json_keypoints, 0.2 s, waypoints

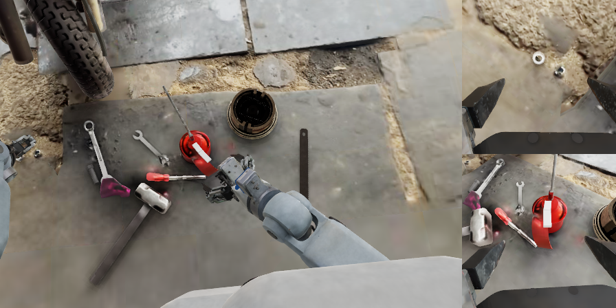R 363 68 140, 54 45 -71, 63 -77 0, 101. L 466 607 84, 30 24 -92, 63 -77 1, 101. Camera 110 57 1192, 26 -3 -96, -10 -99 0
{"right": {"points": [297.2, 14.4, 225.0, 324.1, 115.3, 140.2, 401.1, 21.5, 139.9]}, "left": {"points": [429.2, 578.8, 194.7, 504.2, 560.2, 84.6, 427.3, 654.1, 83.3]}}

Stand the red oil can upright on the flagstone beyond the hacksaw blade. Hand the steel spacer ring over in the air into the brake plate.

{"right": {"points": [300.1, 17.1, 221.7, 326.4, 117.9, 136.7, 404.2, 24.7, 136.9]}, "left": {"points": [431.7, 584.1, 190.8, 506.1, 566.5, 80.2, 427.7, 659.2, 79.4]}}
